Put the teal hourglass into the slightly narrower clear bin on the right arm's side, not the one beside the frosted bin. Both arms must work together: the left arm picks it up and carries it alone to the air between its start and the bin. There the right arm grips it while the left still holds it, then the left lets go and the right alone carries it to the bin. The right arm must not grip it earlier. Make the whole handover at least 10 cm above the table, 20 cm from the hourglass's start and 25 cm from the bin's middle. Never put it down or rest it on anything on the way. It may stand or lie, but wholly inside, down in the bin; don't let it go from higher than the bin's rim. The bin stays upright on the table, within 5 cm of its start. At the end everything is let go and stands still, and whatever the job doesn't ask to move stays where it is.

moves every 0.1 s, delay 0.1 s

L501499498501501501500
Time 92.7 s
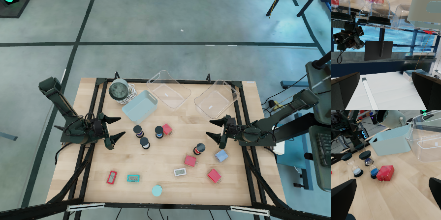C566 R555697315409523534540534585080 L449691316592506538462512592080

L504496493502503502500
L509491486504506505500
L514488479507509507500
L518486472509511510500
L520487467510513513500
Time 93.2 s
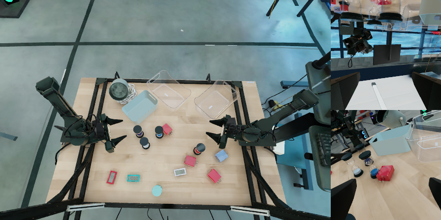C566 R555697315409523534540534585080 L453688309595511530470503595080

L523487462510515515500
L525491458511517516500
L526495454511518518500
L525500453510519520500
L524504454509519521500
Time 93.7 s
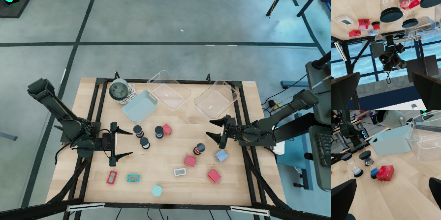C566 R555697315409523534540534585080 L464685289593536507500479598080

L523508454508519522500
L521511456506519522500
L518514459504518522500
L516515462503517522500
L514515466501516521500
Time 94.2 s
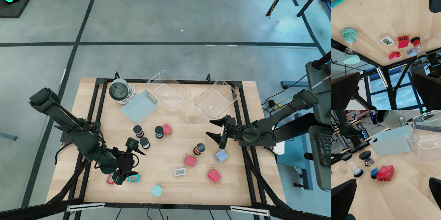C566 R555697315409523534540534585080 L474691267571569486540478589080

L511515471499514519500
L508514475498512517500
L507513480498509515500
L505510484498508512500
L503507489499505508500
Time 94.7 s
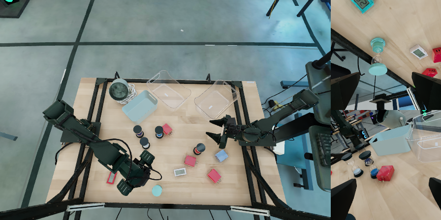C566 R555697315409523534540534585080 L479699254542587472561496579080

L502503493499503505500
L501501497
hold
hold
hold
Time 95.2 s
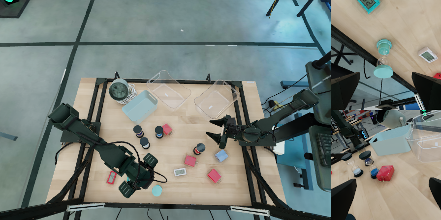C566 R555697315409523534540534585080 L479700252535589470564500576080

hold
L504502498
L511507490503500503500
L520515482505500506500
L524523477506500507500
L523529477506500507500
L519528481506500507500
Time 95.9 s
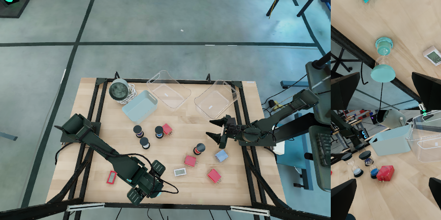C566 R555697315409523534540534585080 L487708245528593476565500576080

L512520488504500505500
L505508495
hold
hold
hold
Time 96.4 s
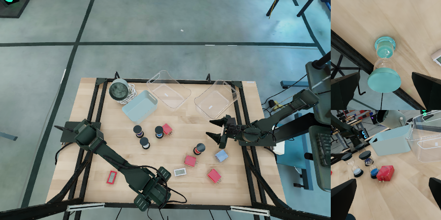C566 R555697315409523534540534585080 L491715241522596480565500576080

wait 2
L500500500500500500460
L500500501500500500460
L500500500500500500460
L500500500500500500476
L500500500500500500480
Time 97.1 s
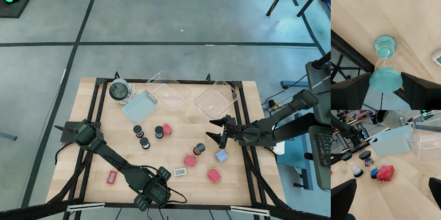C566 R555697315409523534540534585080 L491714241522596480565500576046

L500500500500500500480
L500500500500500500480
R497493497 L500487500
R494485495 L500474500
R491476492502496497500 L503457504
R489473490504494493500 L504449510
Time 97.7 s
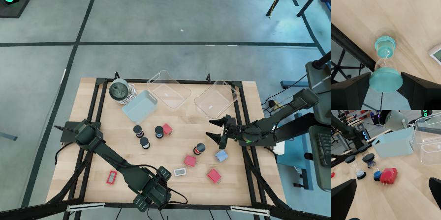C566 R553692313409523533540534585080 L491708241522596481564500576046

R488471488505492492500 L509449520498495495490
R488471488505491492500 L512454527497491491490
R488471489505491491500 L516460533495488489490
R488471489505491491500 L518462537495486487490
R488471489505492491500 L518465540495486487490
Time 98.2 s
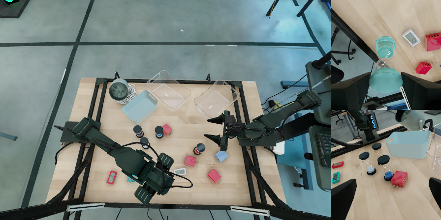C566 R547678307409534522531521593080 L498685252536591480554497584046

R488471489505492491500 L519466540495486487490
R488471489505491491500 L518466540495486488490
R488471489505491492500 L518465540495486488490
R488471489505491492500 L518465541495486487490
R489471489505491491500 L518466541495486487490
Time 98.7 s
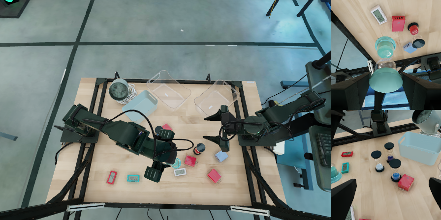C566 R541663302412546513519509598080 L508668272559579485531495595046

R489471489505491491500 L518466540495486487490
R489471488505492491500 L518466541496486487490
R490475490504493493500 L516469536496488489490
R491479492503494494500 L514473531497491491490
R493485494502497497500 L510480523498495495490
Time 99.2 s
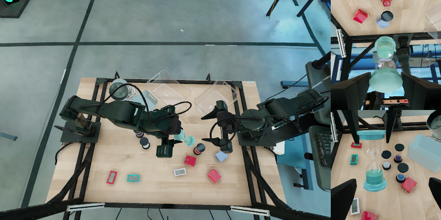C566 R535649297418557505506500600080 L517652292577564496508498600046

R495488495 L508485516499498498490
R497494497 L504492508
R499497499 L501497502
hold
hold
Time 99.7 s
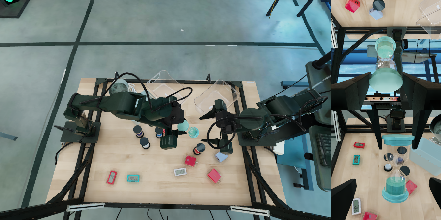C566 R533645295419558504503498600080 L520647297579561497504500600046

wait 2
R494509501
R483528504499500500500
R476544507498501500500
R481539506
R492520503
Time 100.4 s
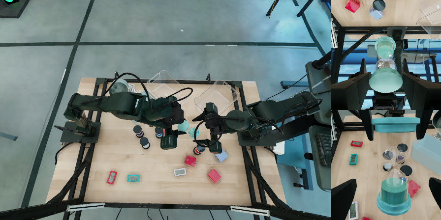C566 R527657297419559504505500600080 L520647297579561497504500600046

R499504501
hold
hold
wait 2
R500500500499500500460
R500500501500500500460
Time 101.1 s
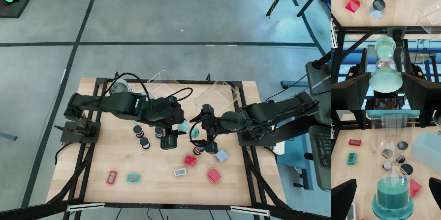C566 R526660298419559504505501600074 L520647297579561497504500600046

R500499500500500501460
R499500500500500501467
R500500500500500500479
R500499500500500500481
R500500500500500500481
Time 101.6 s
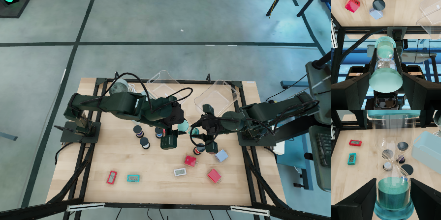C566 R526660298419558503505501600035 L520647297579561497504500600046

R500501500500500500481
hold
hold
hold
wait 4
L500500500500500500525
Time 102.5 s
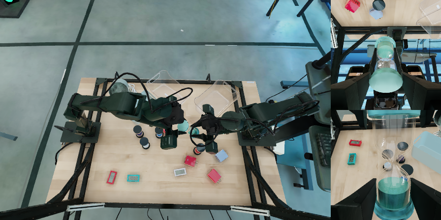C566 R526660298419558503505501600035 L520647297579561497504500600046

L500500500500500500525
L500500500500500500520
hold
hold
hold
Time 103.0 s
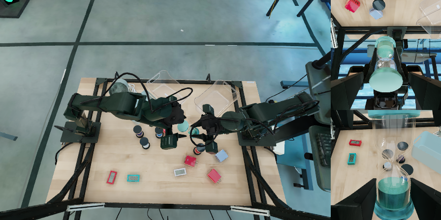C566 R526660298419558503505501600035 L520647297579561497504500600069

hold
L490493501
L479486501
L469479501
L464475501
L470479501
L478485501
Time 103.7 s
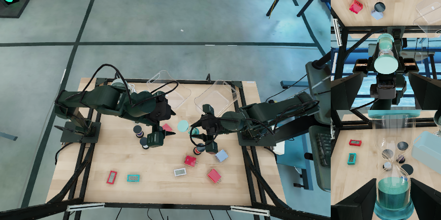C566 R526660298419558503505501600035 L508637298579561497504499600069

L490494501
L497498501
hold
hold
hold
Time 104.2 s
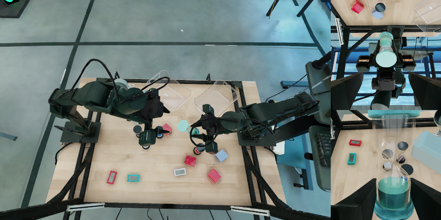C566 R526660298419558503505501600035 L504634298579561497504499600069

hold
R500501502499501499490
R500506509497505497490
R500511520494510495490
R501518530490516492490
R503523538487521490490
R507527544485525489490
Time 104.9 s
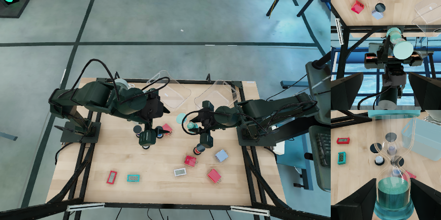C566 R526665307425566510522510597035 L504634298579561497504499600069

R512528549483529489490
R518530553481534488490
R524531555480537488490
R530531553480540488490
R535530550479542489490
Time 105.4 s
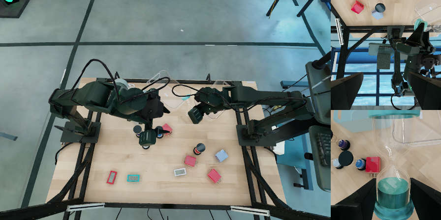C566 R535680333451584523574526562035 L504634298579561497504499600069

R540527545480544490490
R543524540480544490490
R544521534482544491490
R543518528483543492490
R541515522485540492490
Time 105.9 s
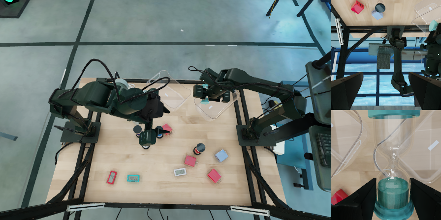C566 R556692354484597517597519484035 L504634298579561497504499600069

R538512517486536493490
R532509512488531495490
R526507507491525496490
R518504504493519496490
R511503502496511498490
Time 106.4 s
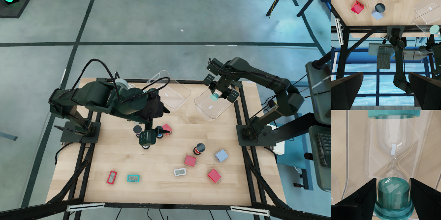C566 R573697361499600501574501433035 L504634298579561497504499600069

R504501501498504499490
hold
hold
hold
hold
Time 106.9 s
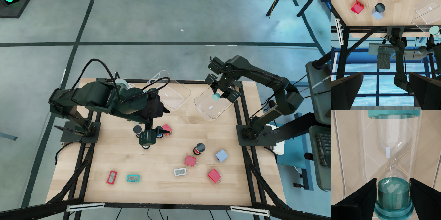C566 R574697361501600498569498428035 L504634298579561497504499600069

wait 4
R500504501
R497516503501501500490
R496531504
R496543504500502500490
R499549502
R501550499500503500490
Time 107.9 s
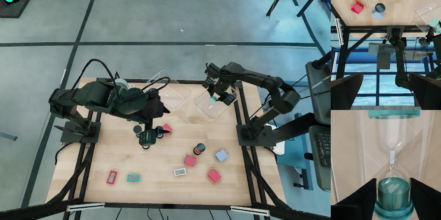C566 R573711362501600499569498427035 L504634298579561497504499600069

R503545497
R504536495
R503523496500501500490
R501509499
hold
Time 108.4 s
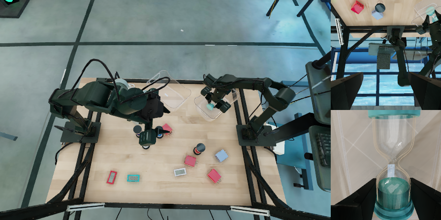C566 R575728360501600499567498425035 L504634298579561497504499600069

hold
hold
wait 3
R500500500500500500524
R501500499500500500524
R500500500500500500519
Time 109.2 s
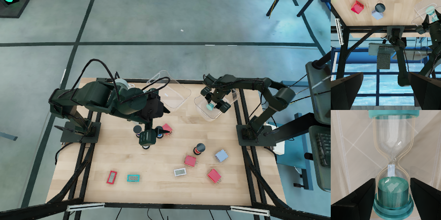C566 R575728360501600499566499425046 L504634298579561497504499600069

hold
hold
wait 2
R500488500
R500475500
R501459499
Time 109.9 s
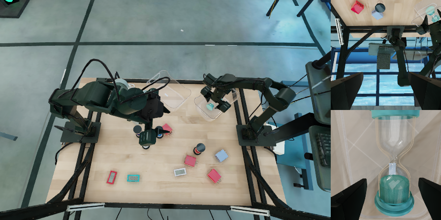C566 R574725361501600499566499425057 L504634298579561497504499600069

R500449500
R499447501
R500451500
R500464500
R501474499
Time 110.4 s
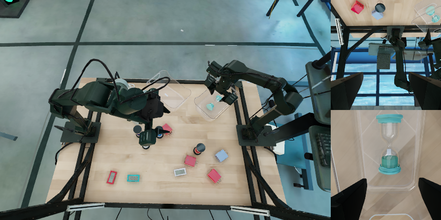C566 R574702361501600499566498425057 L504634298579561497504499600069

R500487500
R500496500
hold
hold
hold
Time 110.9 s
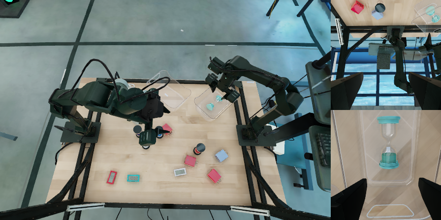C566 R574697361501600499566498425057 L504634298579561497504499600069

hold
hold
hold
hold
hold
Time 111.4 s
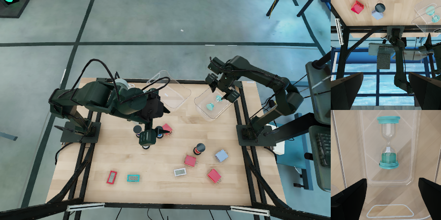C566 R574697361501600499566498425057 L504634298579561497504499600069

hold
hold
hold
hold
hold
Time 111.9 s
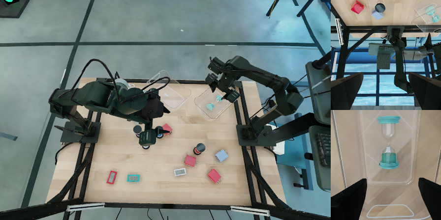C566 R574697361501600499566498425057 L504634298579561497504499600069

done
